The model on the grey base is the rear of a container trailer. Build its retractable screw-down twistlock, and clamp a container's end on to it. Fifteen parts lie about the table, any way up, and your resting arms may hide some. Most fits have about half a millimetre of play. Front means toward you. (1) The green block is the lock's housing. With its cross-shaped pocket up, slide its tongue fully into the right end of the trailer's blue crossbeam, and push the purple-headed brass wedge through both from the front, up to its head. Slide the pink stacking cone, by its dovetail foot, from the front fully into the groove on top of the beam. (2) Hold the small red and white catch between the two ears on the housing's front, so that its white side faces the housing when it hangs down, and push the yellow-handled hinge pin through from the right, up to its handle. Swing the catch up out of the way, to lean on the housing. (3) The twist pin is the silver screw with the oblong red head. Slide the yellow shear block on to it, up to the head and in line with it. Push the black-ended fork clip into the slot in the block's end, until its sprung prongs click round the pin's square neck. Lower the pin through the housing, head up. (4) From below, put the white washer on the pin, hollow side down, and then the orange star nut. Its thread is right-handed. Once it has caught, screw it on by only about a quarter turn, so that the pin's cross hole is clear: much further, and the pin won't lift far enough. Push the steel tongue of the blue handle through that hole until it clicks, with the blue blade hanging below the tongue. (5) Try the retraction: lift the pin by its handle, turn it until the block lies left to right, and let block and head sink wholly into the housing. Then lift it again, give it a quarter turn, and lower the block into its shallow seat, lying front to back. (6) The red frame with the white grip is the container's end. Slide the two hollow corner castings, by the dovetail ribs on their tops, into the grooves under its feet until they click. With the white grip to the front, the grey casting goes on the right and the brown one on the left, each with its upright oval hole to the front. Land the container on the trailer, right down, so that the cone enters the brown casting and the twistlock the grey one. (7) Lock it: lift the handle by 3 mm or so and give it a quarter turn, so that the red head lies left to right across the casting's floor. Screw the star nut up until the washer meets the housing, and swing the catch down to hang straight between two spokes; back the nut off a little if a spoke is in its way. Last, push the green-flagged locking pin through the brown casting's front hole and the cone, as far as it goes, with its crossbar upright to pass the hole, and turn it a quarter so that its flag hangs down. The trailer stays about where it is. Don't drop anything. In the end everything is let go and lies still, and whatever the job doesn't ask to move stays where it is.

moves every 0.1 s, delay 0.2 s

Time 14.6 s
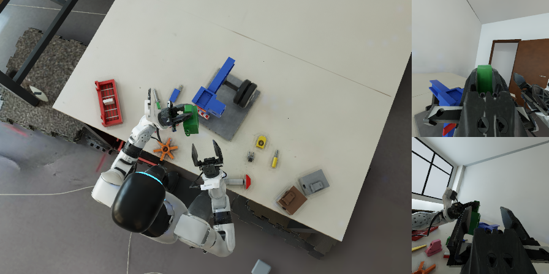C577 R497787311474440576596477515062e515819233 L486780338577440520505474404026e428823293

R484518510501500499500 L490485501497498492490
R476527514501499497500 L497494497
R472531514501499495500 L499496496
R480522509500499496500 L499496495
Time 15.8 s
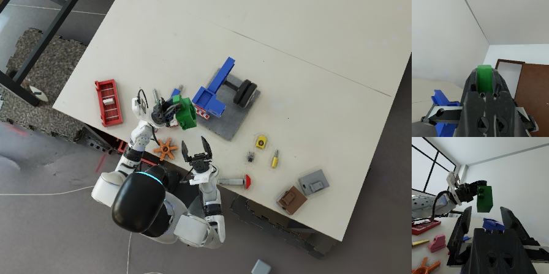C577 R488797316471440574595473515062e508823239 L481773341566432530506465407026e430824291

R498497503500500501500
R496494506500500503500
R494494507499501503500
R494496506499501503500
R494497505
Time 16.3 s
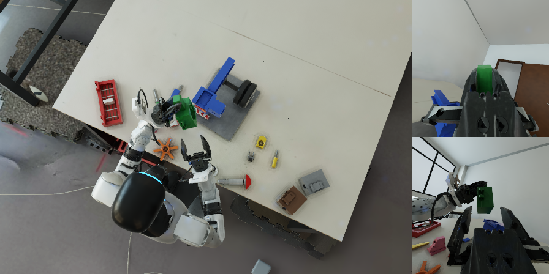C577 R487795317473439574596476515062e507824240 L481773341566431530506465407026e430824291

R495498504499500502500
R497498502
R498499501
hold
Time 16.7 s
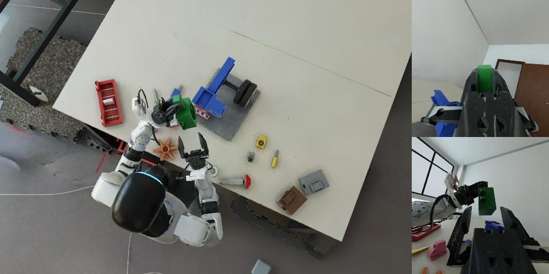C577 R486794319474439575596477515062e506824241 L481773341566431530506465407026e430824291

hold
hold
R500496506501500499500
R500492511501499498500
R500491514501499497500
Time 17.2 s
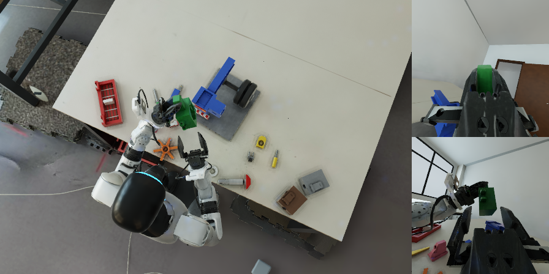C577 R485794319474439575596477515062e506824243 L481773341566431530506465407026e430824291

R501492515500499497500
R501492515
R500492514
R499492513
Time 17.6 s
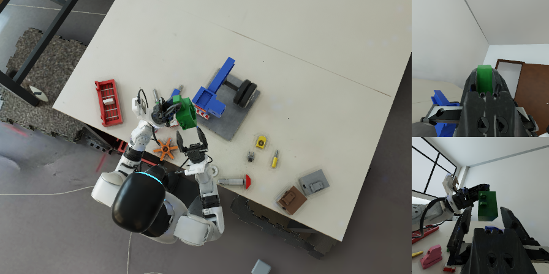C577 R484790323470439573595472516062e507824247 L481773341566431530506465407026e430824291

R498491513
R499492510
R500494508
R501496504
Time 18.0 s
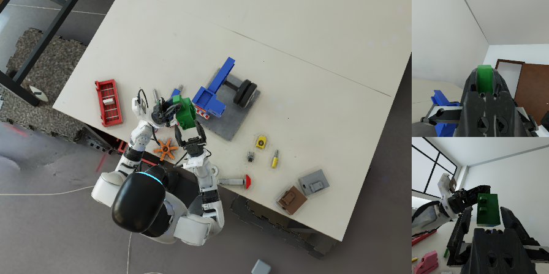C577 R483787328469440574595472516062e507823251 L481773341566431530506465407026e430824291

R502497502
R503499501
R502498501
R502498501
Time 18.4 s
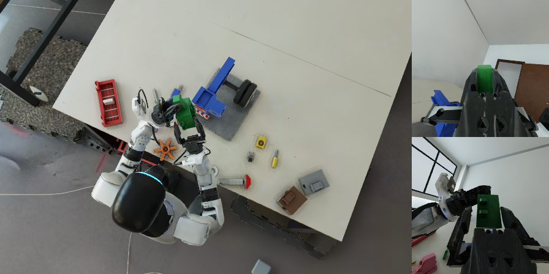C577 R483787329469440574595472516062e507823253 L481773341566431530506465407026e430824291

R502498501
R502499500
hold
hold
hold
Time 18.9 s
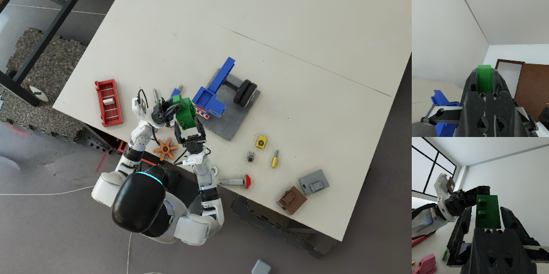C577 R483786329470440574595473516062e507823253 L481773341566431530506465407026e430824291

R501500500501499501460
R500500500501499501460
R500500500500500500460
R499500500500500500460
R499500500500500500460
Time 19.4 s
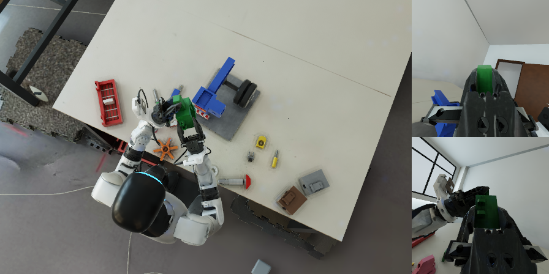C577 R483786329470439573595473516046e507823253 L481773341566431530506465407026e430824291

R499501500500500500460
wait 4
L500500500500500500514
L500500500500500500511
L500500500500500500509
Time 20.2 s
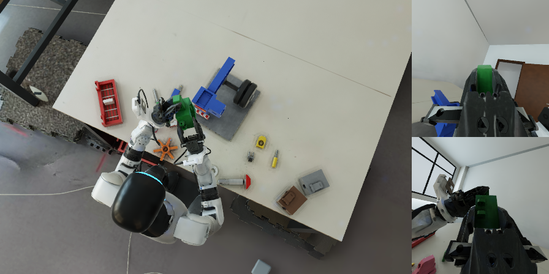C577 R483786329471439573595474516046e506823253 L481773341566431530506465407026e430824291

R501497499 L500502502
R501497499 L494508499
R501498499 L489514496
R501498499 L484518494
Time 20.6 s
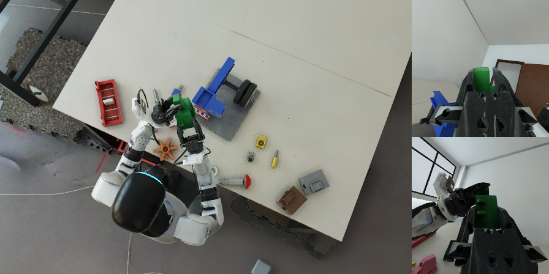C577 R483787330470440574595474517046e506823253 L480773340566431529505466406036e429825290

R501498499 L482517494
R500498499 L488511497
L493505500
L497502501
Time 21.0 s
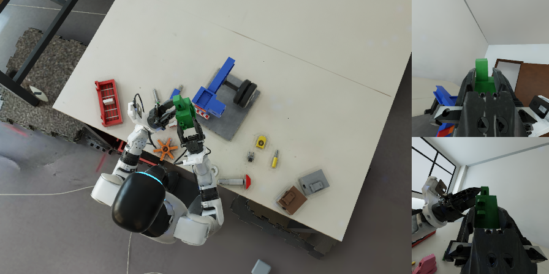C577 R483787329471440574595474516046e506823253 L476778338566431529505465406036e427826287

L497503502
L498503502
L498503502
L498502502
L499502501
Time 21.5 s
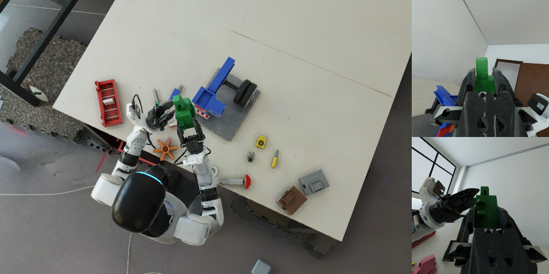C577 R483786329471439574595474516046e506823253 L475778338566431529505466406036e426826286

hold
hold
hold
hold
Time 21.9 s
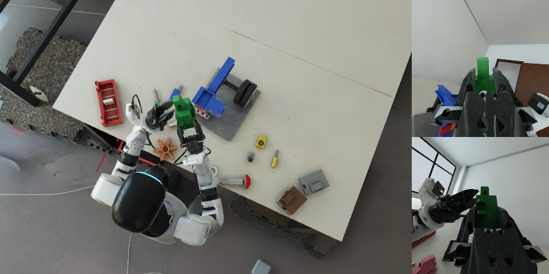C577 R483786329471439574595474516046e507823253 L475779338566431529505465406036e425826286

R509502499503505494490 L493505504501500507500
R519504499506511488490 L487510509503499513500
R532508498509518479490 L478516516505498524500
R541510497511522473490 L473520521505497532500
R548513495511523468490 L471524525503496539500
R552516495510522466490 L472522525502495539500
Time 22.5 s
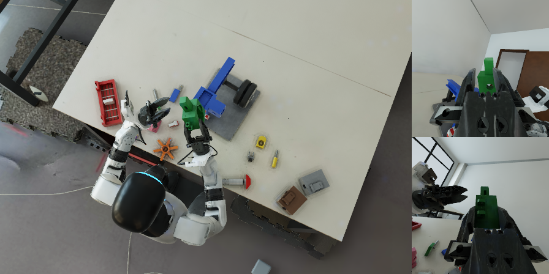C577 R492788328470438573588453496046e511821252 L469784343583451527516474405036e414822291

R556522496505519465490 L472521525501493539500
R558526496500517464490 L471519525502491540500
R559531496493514465490 L473516522501491536500
R560533496488513465490 L474512520501491531500
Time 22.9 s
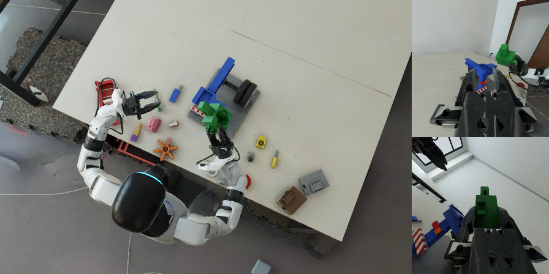C577 R507794327462445575561424476046e519816251 L461792349595490530529487405036e400812296

R552535498483509467490 L483507513500493518500
R544536498479507468490 L490503508500496508500
R523529503482504477490 L494498505
R506521507487503484490 L495495505
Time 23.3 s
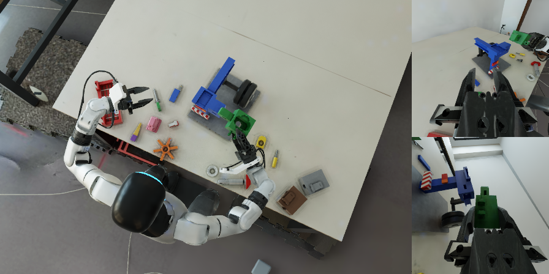C577 R526808326451483586514402489046e529806252 L454797354591522537538498407036e394801299

R501507508495503492490 L495494505502498500500
R505496505500503497490 L495495505502497500500
R507492503502503500490 L496495504
R507492502502503501490 L497496503
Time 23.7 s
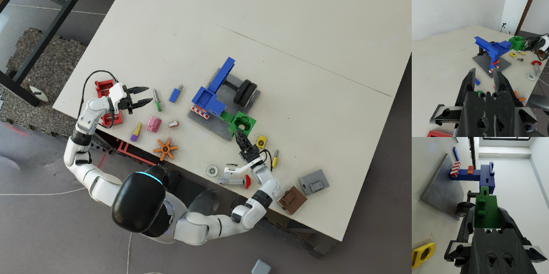C577 R526815327450502586499400502046e531803253 L454797354590522537538498408036e394801300

R507492502503503501490 L498499501
R507492502503503501490
R507492502503503501490
R506494502502502501490
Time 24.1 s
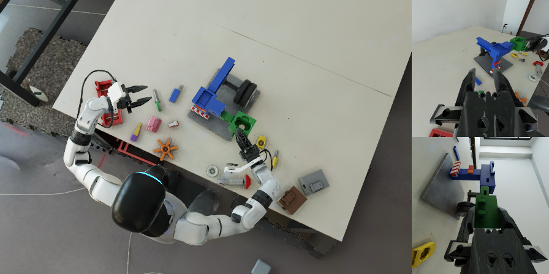C577 R526815327450502587499400502046e531803253 L453796355590522539540499408036e394801300

R505497501
R503499500
R501502499
R500502499
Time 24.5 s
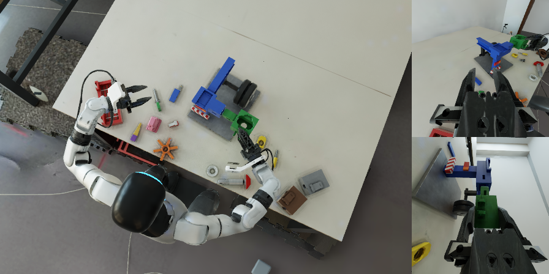C577 R528813328452499588501400499046e531802253 L453796355590521539540500408036e394801299

R499502499
R499502500
hold
hold
hold
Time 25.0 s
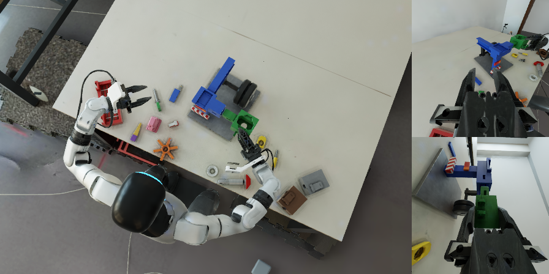C577 R528813327452500587500400500046e531802253 L453796355590522539540500408036e394801299

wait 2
R498500501
R497500502500501500490
R496500503
R497498503
R497497503
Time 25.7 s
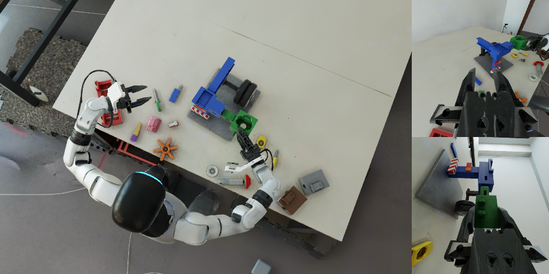C577 R527814328451501587499400501046e531803253 L453796355590522539540500408036e394801299

R497499503
R496499503
R496499502
R494499503
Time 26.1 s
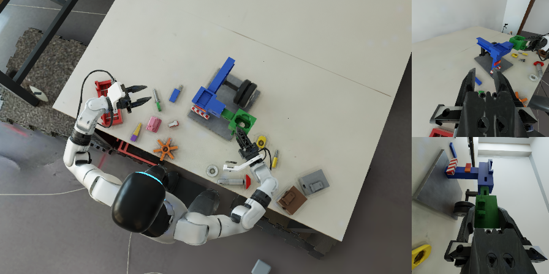C577 R525814329452500588499400500046e530804253 L453796355590522539540500408036e394801299

R493499503
R492499504500499502490
R495500502
R495500503
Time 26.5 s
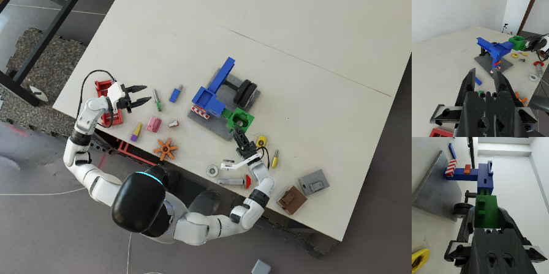C577 R524813330452500588499400500046e530805253 L453796355590522539540500408036e394801299

R494499503
R493499504
R492499504
R492500504
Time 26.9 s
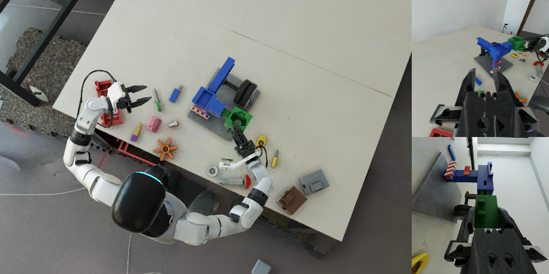C577 R522813331451500587500400500046e529805253 L453796355590522539540500408036e394801299

R493500503
R493500503
R492499503
R493499503
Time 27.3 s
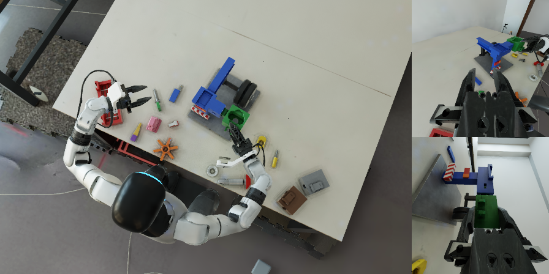C577 R520813332451500587500400500046e528807253 L453796355590522539540500408036e394801299

R493499504
R492500504
R492499504
R493499503
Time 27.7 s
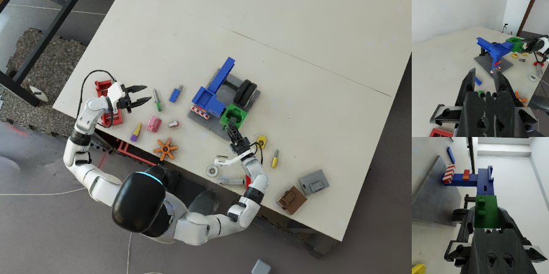C577 R518813334451500587500400500046e528807254 L453796355590522539540500408036e394801299

R494499502
R495499501
R496500501
R494499501
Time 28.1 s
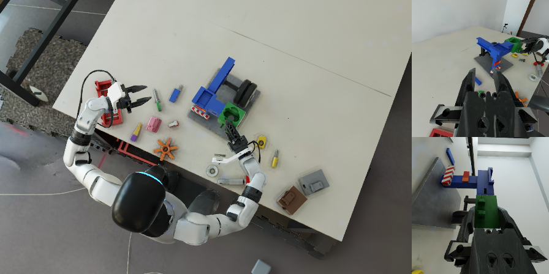C577 R516813334452500588500400500046e527808254 L453796355590522539540500408036e394801299

R493499501
R500500500500500500490
hold
hold
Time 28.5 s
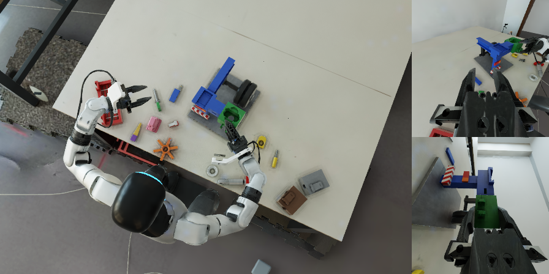C577 R516813334452500588500400500046e527808254 L453796355590522539540500408036e394801299

hold
hold
hold
R500500500500500500514
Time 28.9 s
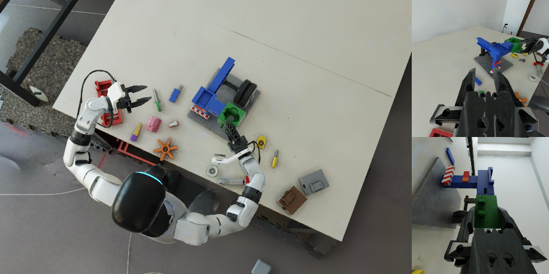C577 R516813334452500588500400500046e527808254 L453796355590522539540500408036e394801299

R499500500500500500512
R499500500500500500509
R499502500
R504503492
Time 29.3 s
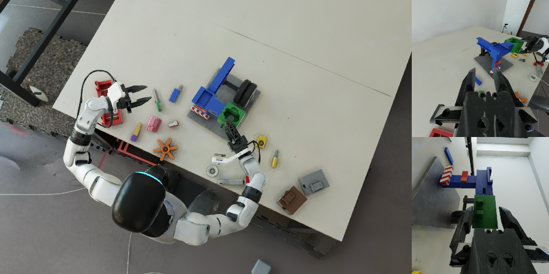C577 R516813335452499588500400499056e527808254 L453796355590522539540500408036e394801299

R508503484
R511501479
R511498478
R507498486
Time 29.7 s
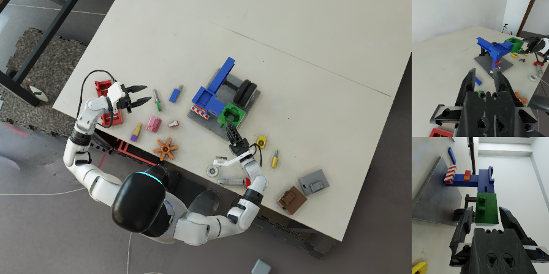C577 R519814330452501588499400501056e528808251 L453796355590522539540500408036e394801299

R503498493
R500499498
hold
R501500498
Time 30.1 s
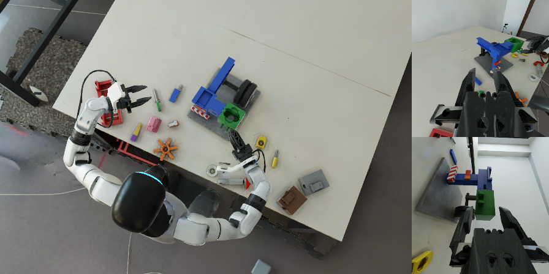C577 R520813327452500588499400500056e529807248 L453796355590522539540500408036e394801299

R501501498
hold
hold
hold
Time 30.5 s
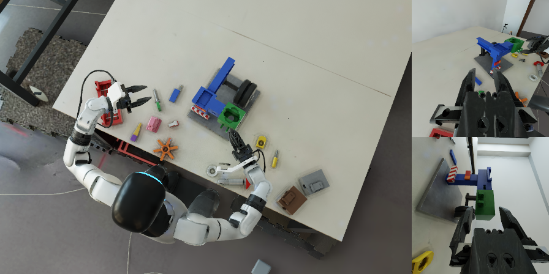C577 R520813327452500588500400500056e529807247 L453796355590522539540500408036e394801299

R506498495498503502500 L499506497507502506500
R511495489495507503500 L497513494513503512500
R523490487490514510500 L495521489522506521500
R531483489487519516500 L495525486527509527500
R533480493485520524500 L495526484530512530500
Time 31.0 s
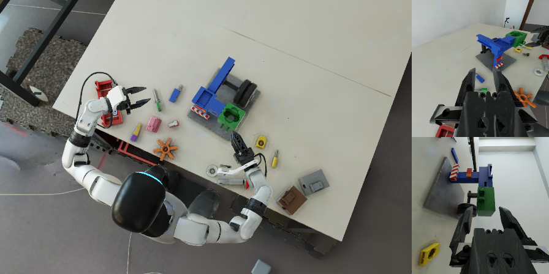C577 R523814324457504590503400505056e529807243 L451799354588526540538512408036e392801297

R531480495484519529500 L495526484529514530500
R526483496484515533500 L494526483528515530500
R524486495484513535500 L493525483527516531500
R521487493484510536500 L492525482526517532500
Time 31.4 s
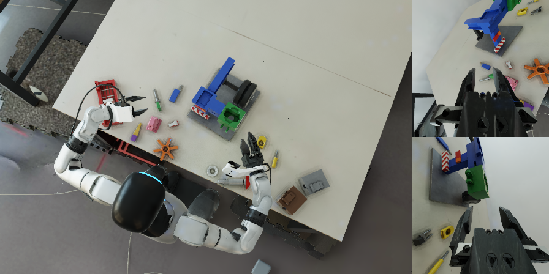C577 R534808321477513596533408520056e530804235 L449809348581543539514551415036e388798293

R520488491484508537500 L491524483525518531500
R519488489486506538500 L490524482524520531500
R517486488488505539500 L489523483523520531500
R517485486490504539500 L488522483522521531500
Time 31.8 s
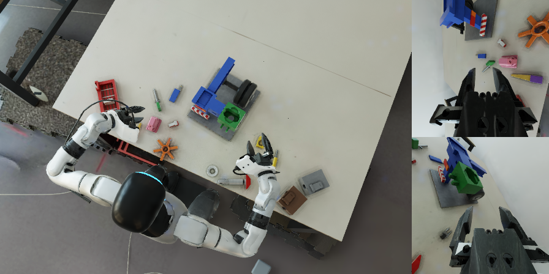C577 R542804318481523595570435530056e532799233 L445818342569561539473572436036e385794289

R516484485492503539500 L488521483522522531500
R514485485494503535500 L487521483520523531500
R513486486496503532500 L486521483519524531500
R508491491498502519500 L484521483518524531500
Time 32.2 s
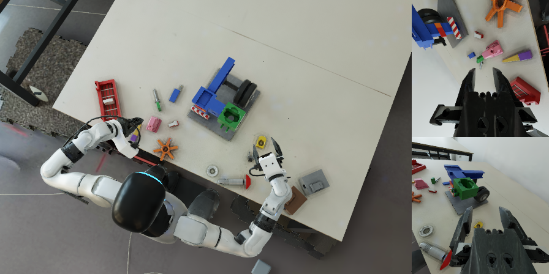C577 R547798313473523593593484532056e534795234 L440827334551576540428563472036e382788287

R505495496500501509500 L483521481517525532500
R503497499 L481522480515526532500
R503498499 L480522479514527532500
R502499499 L481521480511524528500
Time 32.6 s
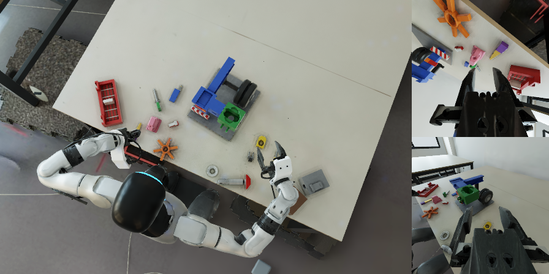C577 R549796311470520593595500530056e534794234 L435834327534584543406533510036e382784286

R502499499 L483518481509522525500
R502500499 L488512487504513515500
L493508492501505507500
L497505496
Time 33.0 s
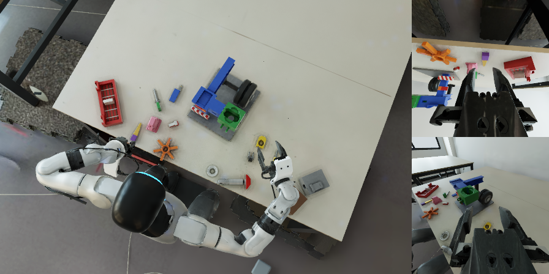C577 R549796311470519593595500530056e535794234 L430839322522586546407504536036e382782286

L498504497
L498503497
L498503498
L499502499
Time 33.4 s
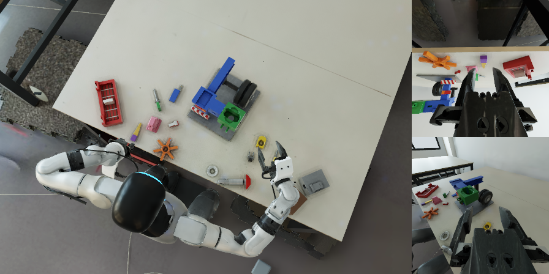C577 R549796311470519594595501530056e535794234 L429840321520586546408500539036e382782286

hold
hold
hold
hold
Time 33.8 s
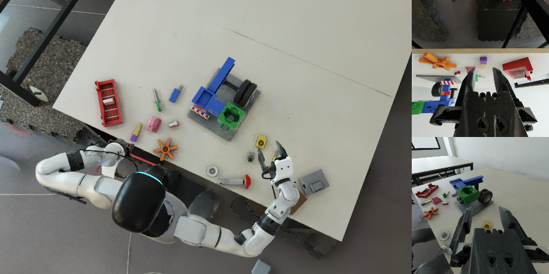C577 R549796311470519594595501530056e534794234 L429840321520587546408501538036e382782286

L501505502499500500500
L502509505498499501500
L502512505497498501500
L499516501495498502500
L499520502496499502500
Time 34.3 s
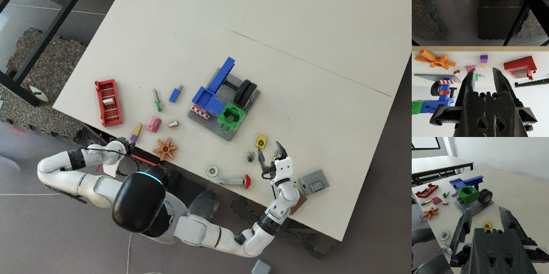C577 R549796311470519594595500530056e534794234 L430841324520586547407501538036e383785288

L501522505497500502500
L500518505
L498513502
L497507500
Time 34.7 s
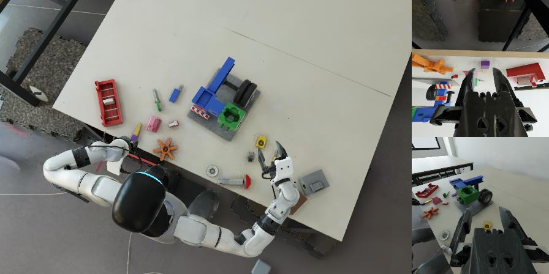C577 R549796311470519594595500530056e534794234 L431848325519588544407502536036e384791289

L499502500
hold
hold
hold
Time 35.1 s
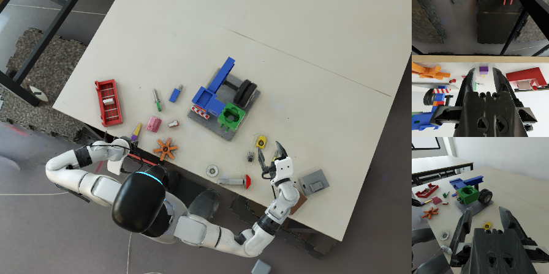C577 R549796311470519594595500530056e534794234 L431849325518588544407501536036e385793290

L500500500500501500464
L500499500500500500464
L500499501501500500479
L500499501501500500482
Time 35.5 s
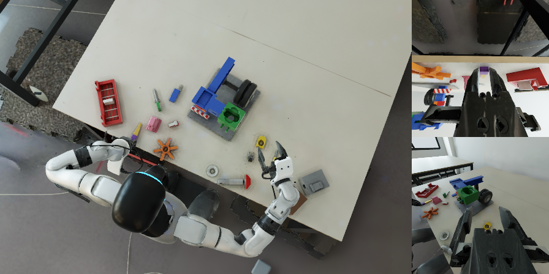C577 R549796311470519594595500530056e534794234 L431850325518588543407501537018e385793290

L500499501501500500482
L500499501500500500482
L500500500
hold
